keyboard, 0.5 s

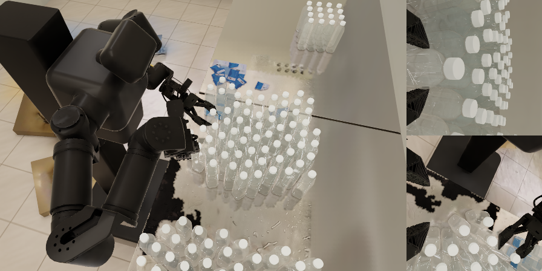R -75 824 472, -7 93 37, 98 0 19, 57. L 51 1013 751, 82 34 -46, -49 0 -87, 59. Camera 1148, 0 84 55, 100 0 0

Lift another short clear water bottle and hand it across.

L> r56 s1 k2 l2 z3
